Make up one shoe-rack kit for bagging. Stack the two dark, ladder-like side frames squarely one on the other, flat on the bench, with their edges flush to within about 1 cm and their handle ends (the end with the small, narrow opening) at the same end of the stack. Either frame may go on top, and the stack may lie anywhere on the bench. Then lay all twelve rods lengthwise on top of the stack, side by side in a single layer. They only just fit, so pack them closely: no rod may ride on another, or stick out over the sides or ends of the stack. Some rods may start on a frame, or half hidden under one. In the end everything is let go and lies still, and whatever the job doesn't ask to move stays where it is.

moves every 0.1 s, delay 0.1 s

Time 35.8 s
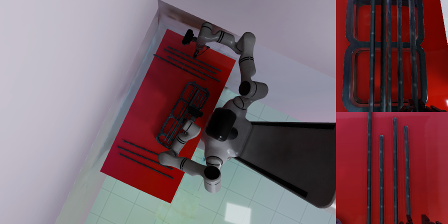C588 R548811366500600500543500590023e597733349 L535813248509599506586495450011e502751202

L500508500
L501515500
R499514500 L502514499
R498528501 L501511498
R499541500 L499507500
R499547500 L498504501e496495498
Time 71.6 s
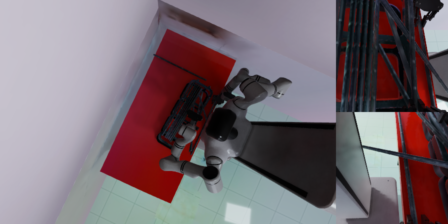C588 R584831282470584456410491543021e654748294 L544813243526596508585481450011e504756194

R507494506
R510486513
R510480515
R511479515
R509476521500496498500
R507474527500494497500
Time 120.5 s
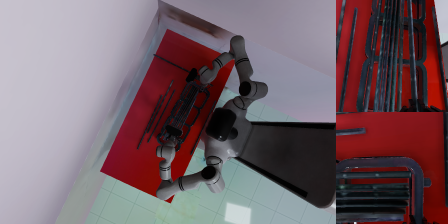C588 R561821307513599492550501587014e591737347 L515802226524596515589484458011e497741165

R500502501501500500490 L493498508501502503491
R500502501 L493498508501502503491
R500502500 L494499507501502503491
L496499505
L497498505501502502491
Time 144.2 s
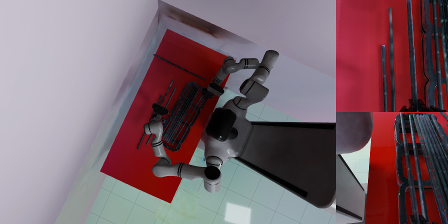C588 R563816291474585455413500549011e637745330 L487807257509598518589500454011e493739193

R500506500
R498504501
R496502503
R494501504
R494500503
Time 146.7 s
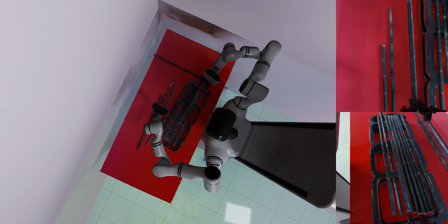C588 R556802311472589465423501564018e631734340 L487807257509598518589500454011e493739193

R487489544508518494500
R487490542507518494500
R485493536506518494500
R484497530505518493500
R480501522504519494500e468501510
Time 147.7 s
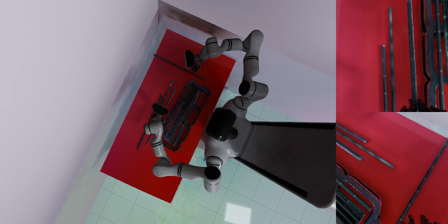C588 R539801341484599498489500599018e603728350 L487807257509598518589500454011e493739193

R474507510500521494505
R474508510499521494500
R475508510499521494500
R476508509499521494500
R480506507498517495500
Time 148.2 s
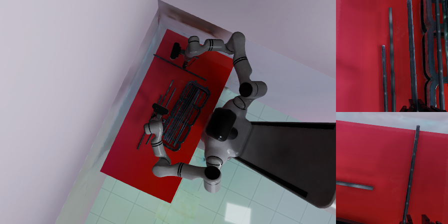C588 R527806348496600502531500595023e583729348 L487807257509598518589500454011e493739193

R484504504498512497500
R493503501499506498500
R498501499
hold
hold
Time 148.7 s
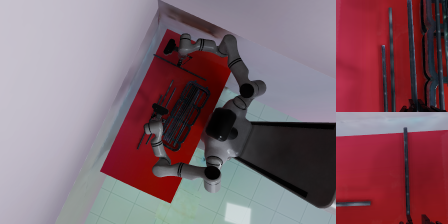C588 R522807349500600500545500589023e573729344 L487807257509598518589500454011e493740193

hold
L513499497
L527498494499501500491
L539501488498502498491
L544501487498501497491
L546501487499501497491
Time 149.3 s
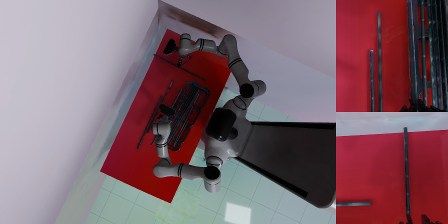C588 R522807349500600500545500589023e573729344 L499806255509598517589500453011e494742192

L546500488499502498491
L546500488499502498491
L546500489499502498491
L546500488499502498491
L547499489499502497491
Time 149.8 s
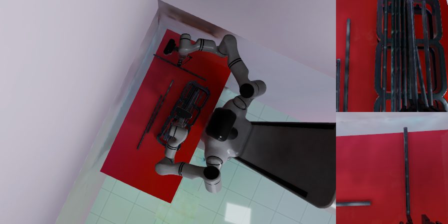C588 R522807349500600500545500589023e573729344 L523805250512598516587497452011e498748193

L541506491499501497491
L535512492
L520519495
L507524498e504507491
L501515500e500502493
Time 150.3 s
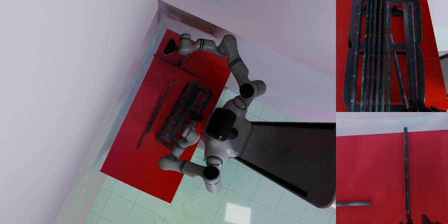C588 R522807349500600500545500589023e573729344 L539810247515598515586494450011e502754195

L500504499
L500502498
L500502498
L500502498
L500502498
L500502498
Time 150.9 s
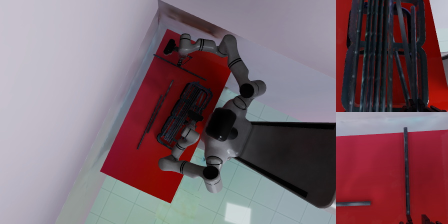C588 R522807349500600500545500589023e573729344 L539812247515598515587494450011e502754194

L500502498
L500498498
L500495498
L500492499
L500491501
L500491501
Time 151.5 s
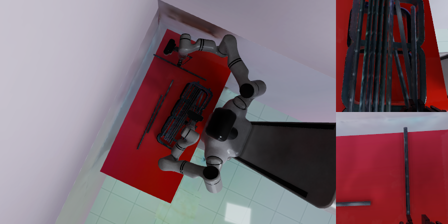C588 R522807349500600500545500589023e573729344 L539810246516598514587493451011e502753194

L500491500
L500491500
L500491501e493488506
L499488501e491485507
L498485501
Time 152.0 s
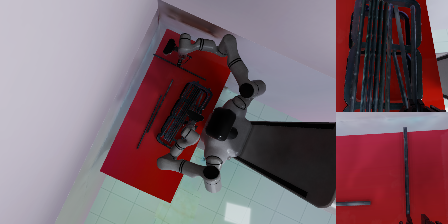C588 R522807349500600500545500589023e573729344 L539806246516598514587493451011e500750197

L498480502
L498476502
L498475501
L498476501e489473509
L499486501e491479505
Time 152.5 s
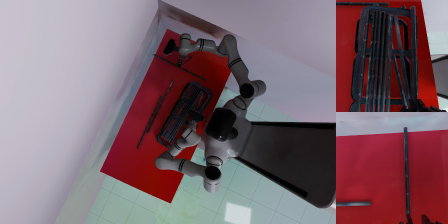C588 R522807349500600500545500589023e573729344 L538795246516598514587493451011e497743201

L498495502
hold
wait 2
L487500504
L473501506501499501491
L459502508502496501491
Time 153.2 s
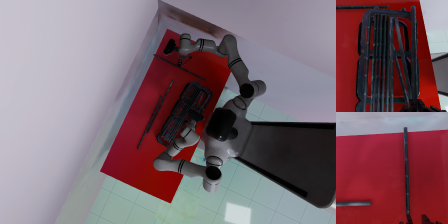C588 R522807349500600500545500589023e573729344 L534793248515598515586494450011e494738200

L452503508502496500491
L448503509502494500491
L449503508503494500491
L449503508503495501491
L449503508502495501491
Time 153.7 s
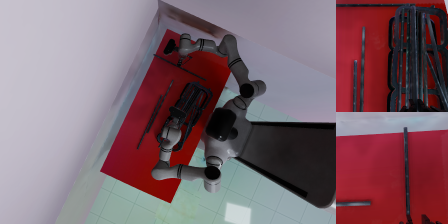C588 R522807349500600500545500589023e573729344 L510793253513597520589498454011e492736191

L452508509502495500491
L454512509502496500491
L467524506502497501491
L478535504
L492543500
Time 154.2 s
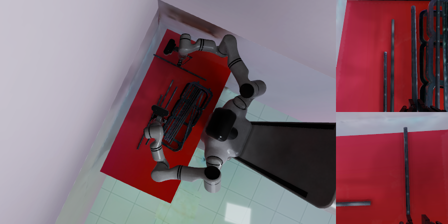C588 R522807349500600500545500589023e573729344 L488801258510596525591502458011e492736189

L498544498
L503544498
L502544498
L502536498
L502527498e511517501
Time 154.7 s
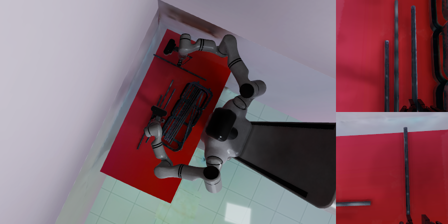C588 R522807349500600500545500589023e573729344 L486822258510596525591501459011e496746189

L502519498e509513501
L503514498
R508495492 L501512498
R517490483 L501512498
R525486478 L502508498500499499514
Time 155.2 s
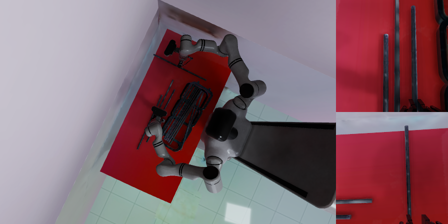C588 R524806346500600500545500589023e575729345 L486830258510596525591501459011e499750190

R530484475 L502504498500499499511
R532486473 L501492497500500500508
R533489473499500498500 L501481497
R533495472498501496500 L499469494497499500500
R533498470498502495500 L497460492495498501500
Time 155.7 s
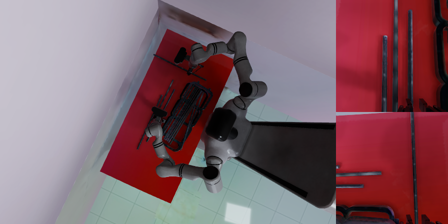C588 R539799332502600499546500589023e585729348 L487825257510597524592500460020e498749189

R533501469497502494500 L496454494496499503500
R532503469496502494500 L497455492495499503500
R533503468496503494500 L497455492495499503500
R533503468496502494500 L497454493495500503500
R529503472497502495500e503497501 L497461493496500503500
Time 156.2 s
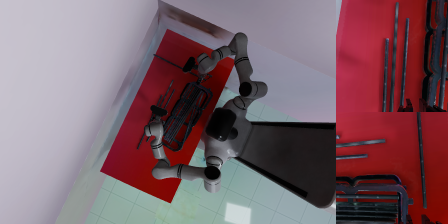C588 R556800316512599493551500586023e588732348 L486803253506599515593500463020e492737191

R525502476497502495500e503494502 L498468495497500502500e496483510
R512500488 L499483497e499492507
R503500497 L499495500
hold
hold
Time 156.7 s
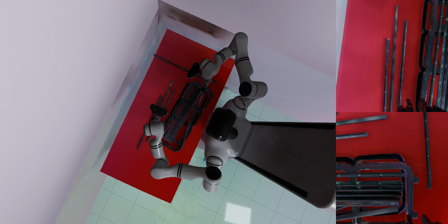C588 R564800308518598489553500585023e589732349 L485792251504599512593500463020e490731195

hold
R502511499 L514500498497499499500
R504523499 L528500496496499497500
R506529497 L541501496495501496500
R506530497 L545501494494499495500
R505525496 L549501494493500494500e502498512
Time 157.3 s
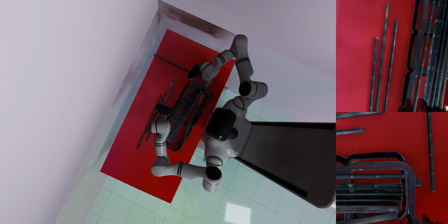C588 R565810308517598490553499585023e592737347 L497792249508600506594494467020e491732197

R503519497 L548500494493500495500e502494512
R502516497 L545501494495500496500
R502517498 L544504492495500495500
R500500500500500500500 L500500500500500500500
R500500500500500500500 L500500500500500500500
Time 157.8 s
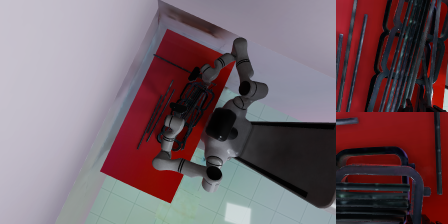C588 R568817307518598489552500585023e595741346 L518793246516599496594484469020e493733203

R496503503 L506501498499497500500
R499503501 L509501498
hold
hold
R500500499500503500500 L508504497499499499500
R499500499499505501500 L515508494
